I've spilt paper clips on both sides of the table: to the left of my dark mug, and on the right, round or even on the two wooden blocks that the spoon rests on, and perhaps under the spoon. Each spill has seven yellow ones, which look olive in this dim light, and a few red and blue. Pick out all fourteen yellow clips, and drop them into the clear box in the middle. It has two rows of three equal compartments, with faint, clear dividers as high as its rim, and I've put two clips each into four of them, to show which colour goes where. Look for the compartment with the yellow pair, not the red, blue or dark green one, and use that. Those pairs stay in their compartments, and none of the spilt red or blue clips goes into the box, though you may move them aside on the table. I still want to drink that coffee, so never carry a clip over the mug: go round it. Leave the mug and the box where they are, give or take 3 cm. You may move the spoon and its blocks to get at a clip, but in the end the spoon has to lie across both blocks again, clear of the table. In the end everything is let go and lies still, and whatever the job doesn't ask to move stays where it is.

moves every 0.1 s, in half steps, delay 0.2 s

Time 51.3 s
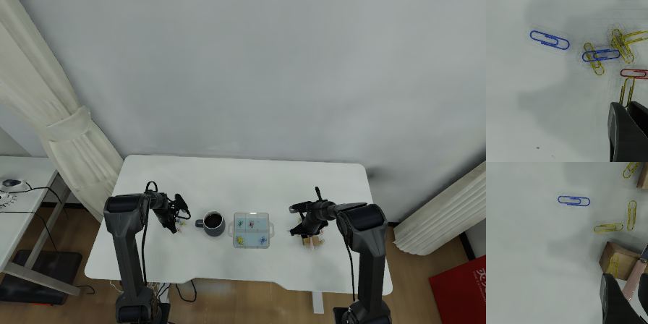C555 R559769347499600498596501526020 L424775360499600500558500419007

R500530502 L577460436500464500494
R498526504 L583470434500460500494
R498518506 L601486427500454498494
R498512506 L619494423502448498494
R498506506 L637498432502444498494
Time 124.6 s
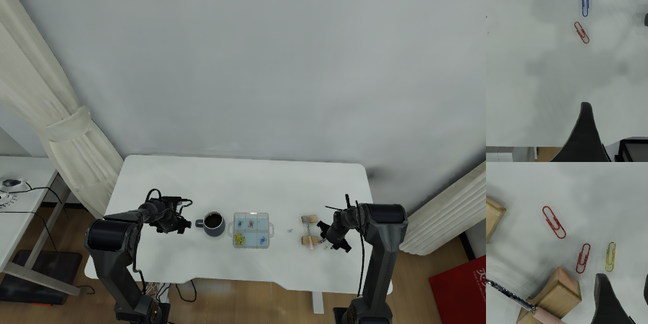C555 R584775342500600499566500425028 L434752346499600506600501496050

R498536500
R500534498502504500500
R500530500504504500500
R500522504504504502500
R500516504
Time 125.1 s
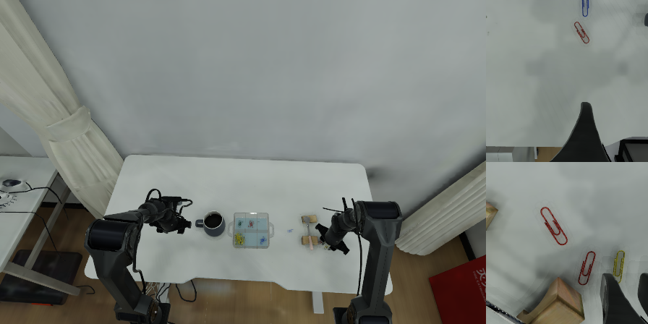C555 R584781342500600501567501426023 L434752346499600506600501496050

R500512502
R500510502
R500514502504504500500
R500516502504504500500
R500512502504504500500
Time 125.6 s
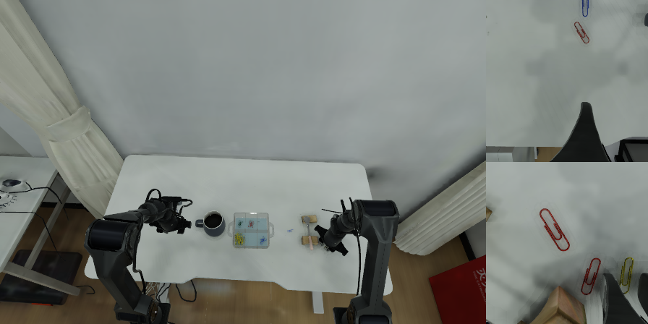C555 R583784342499600502568502426023 L434752346499600506600501496050

R500510502
R500510502504502500477
R500510502504504502477
R500500500500500500500
R500500500500500500504
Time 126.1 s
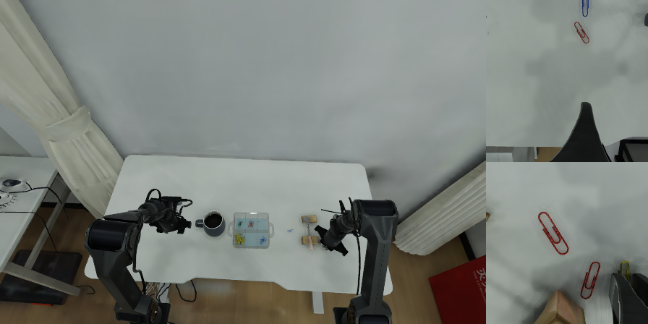C555 R584784342500600502568501427007 L434752346499600506600501496050

hold
hold
hold
hold
R500504498
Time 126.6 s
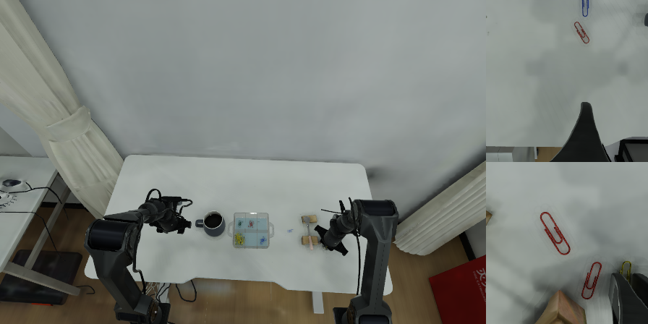C555 R584784343500600502568502427010 L434752346499600506600501496050

R500506498
R500506500500502500490
R500506500500500500490
R500506500500500500493
R500506500500500500493
R500506500500502500493
R500496500
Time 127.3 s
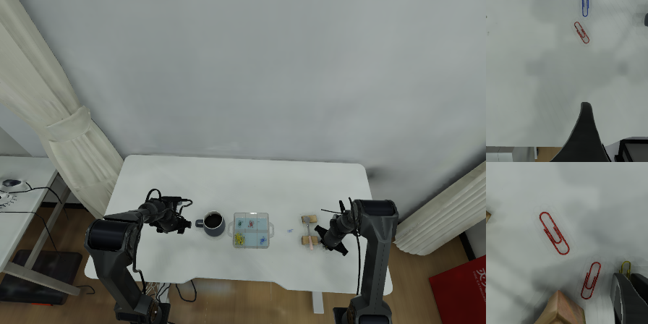C555 R584784342501600502568501427007 L434752346499600506600501496050

R500488500498502500493
R500466498496500500493
R500444500496500500493
R500442502
R500452498496502502493
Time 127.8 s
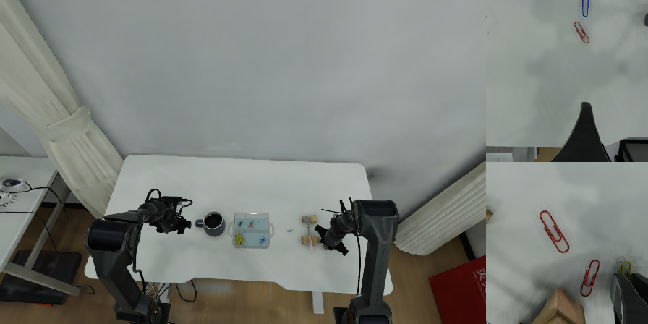C555 R584781343501600502568501427007 L434752346499600506600501496050

R500472496
R498484496
R500488498
R500490500
R500490500
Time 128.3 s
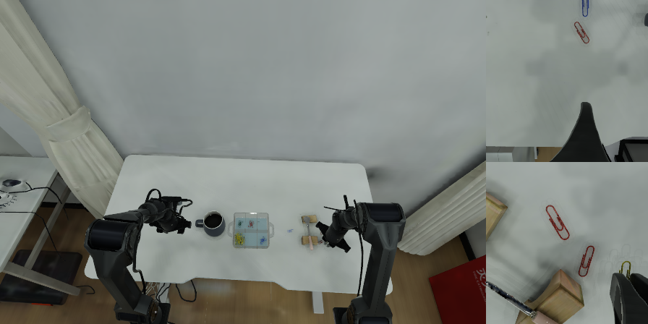C555 R584777342500600500568500427007 L434752346499600506600501496050

R500490500
R500492500
R500496500
hold
hold
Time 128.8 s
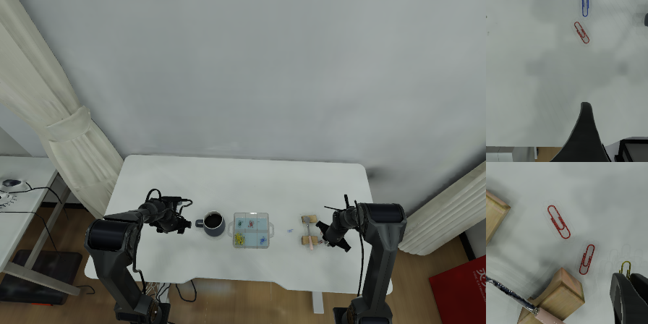C555 R583775343500600500568500427007 L434752346499600506600501496050

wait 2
R492490498
R482482497500498498493
R448468492500490500493
R419458484498480500493
R383464473496470500493
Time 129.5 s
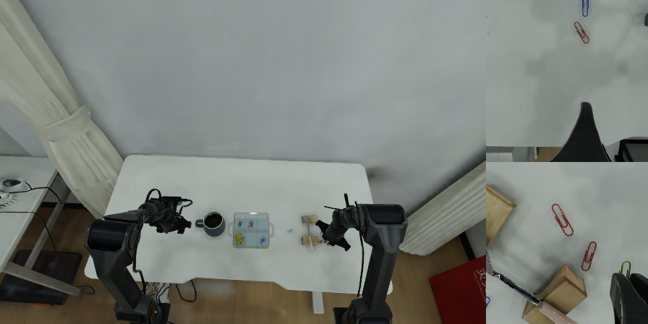C555 R581772344500600501569501428007 L434752346499600506600501496050

R358474466496468498493
R342488463496466498493
R338494467498466498493
R337496477500464500493
R339500477498464500493
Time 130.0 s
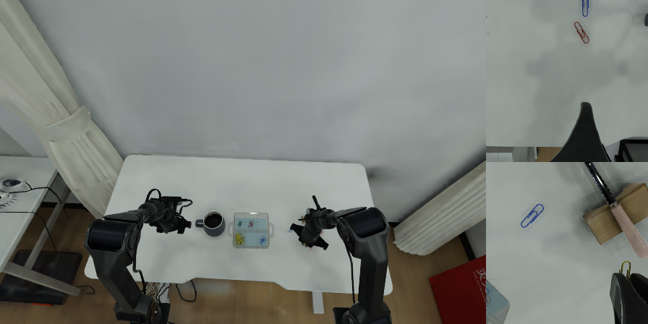C555 R552766339500600500586500448007 L434752346499600506600501496050

R339506475498464498493
R339506477496464498493
R341508485498464498493
R344508493498464498493
R368510512498468496493
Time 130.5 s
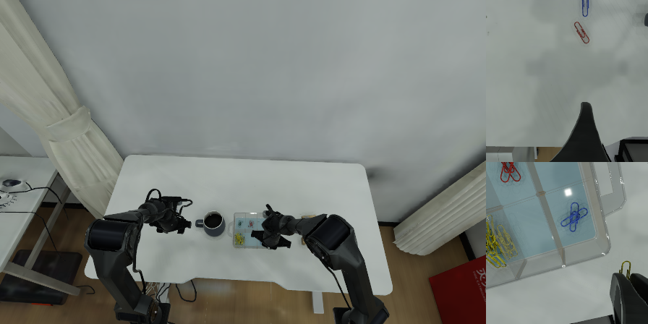C555 R516765336499600501597501474007 L434752346499600506600501496050

R391510527496470496493
R428514547496476496493
R453516560496480496493
R476532545498488496493
R491546530498494496493
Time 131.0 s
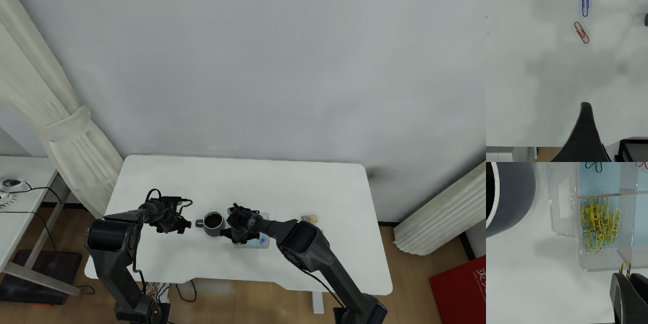C555 R493767344499600500600501494007 L434752346499600506600501496050

R499552512
R502552504
R502536500500498498514
R500520502502500500508
R498510504
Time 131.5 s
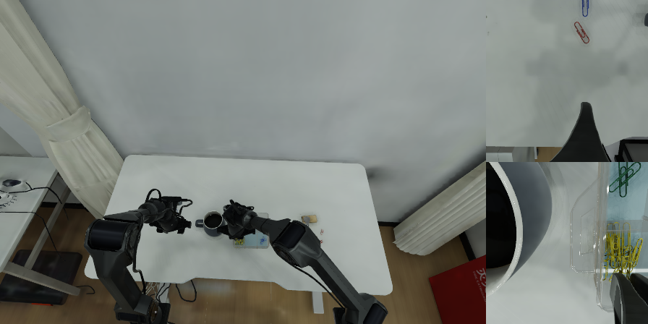C555 R492775346502600498600498497010 L434752346499600506600501496050

R496508504
R496508504
R498508504
R498508502
R500494502
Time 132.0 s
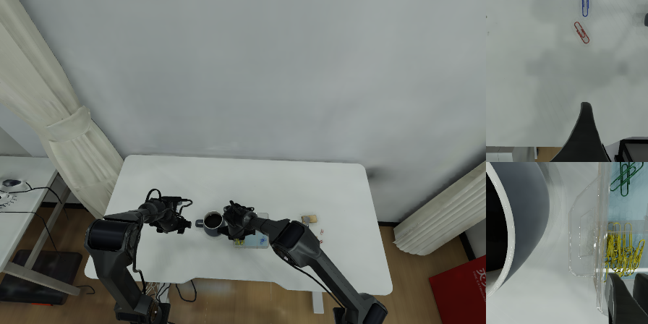C555 R492775347501600498600499497015 L434752346499600506600501496050

R500480500
R506464500
R512448499
R546448494
R578456488
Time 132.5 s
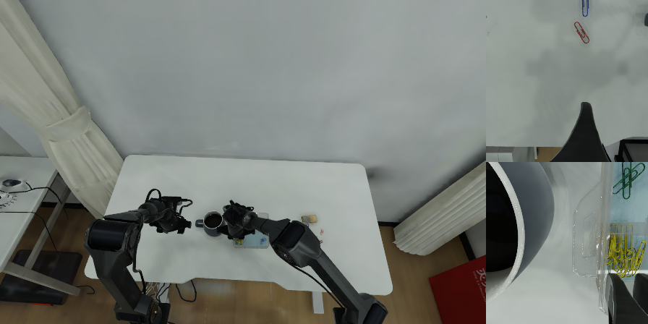C555 R491772347499600500600500497015 L434752346499600506600501496050

R618466487502500498500
R640468490
R652468489508500502508
R656468489508498502508
R656468487508498500513
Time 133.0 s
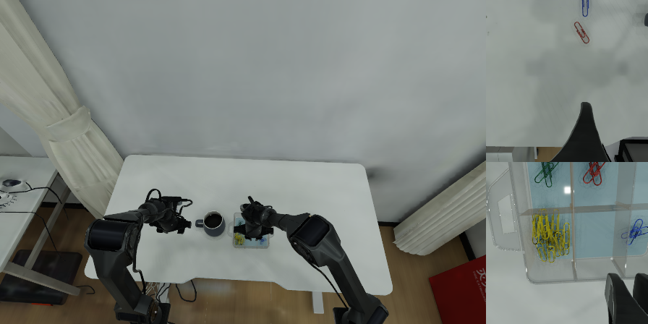C555 R515764344501600499600499494019 L434752346499600506600501496050

R655468485508496500509
R657470485508496500513
R657470485508496500509
R657470483506496500513
R655470481506496500509
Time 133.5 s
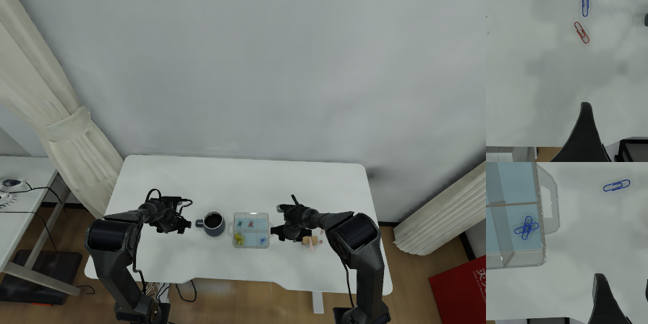C555 R547758341500600503600500492039 L434752346499600506600501496050

R639474482506496500506
R621478483504496500500
R585484486
R558488489
R528494491
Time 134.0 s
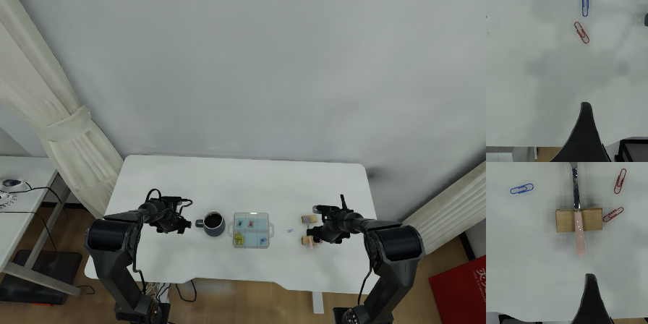C555 R576753338500600506600500493049 L434752346499600506600501496050

R510496492
R502498492
R500498494
R500498492
R500498492
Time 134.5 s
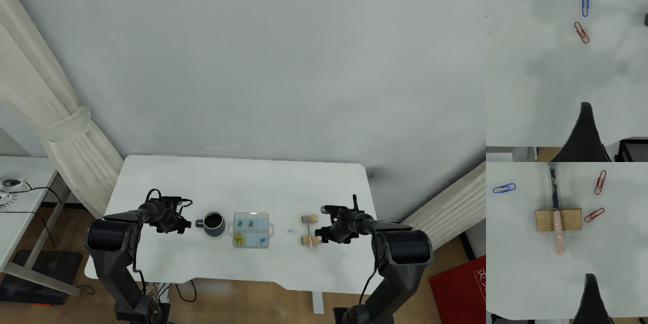C555 R579752338500600507600500494049 L434752346499600506600501496050

R502500494
hold
hold
hold
hold
hold
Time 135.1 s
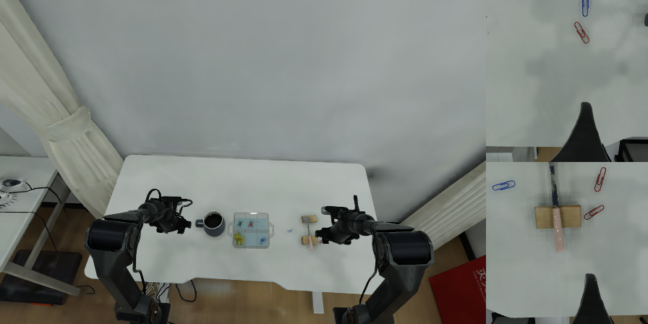C555 R579752337500600507600501494049 L434752346499600506600501496050

hold
hold
hold
hold
hold
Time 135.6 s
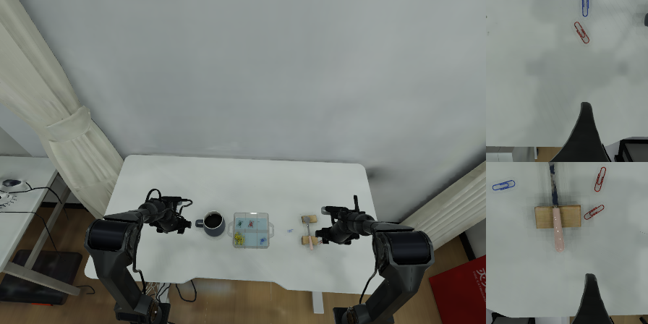C555 R579752337500600506600501494049 L434752346499600506600501496050

hold
hold
hold
hold
hold
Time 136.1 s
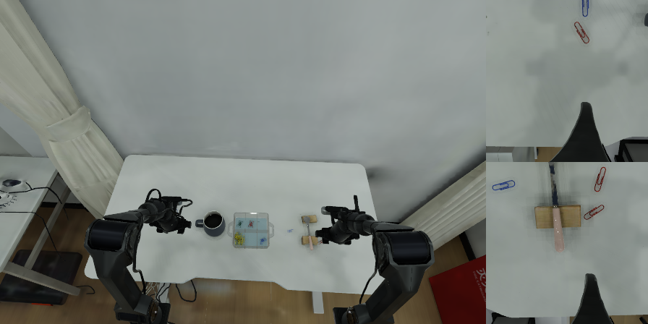C555 R579752337500600506600501494049 L434752346499600506600501496050

done
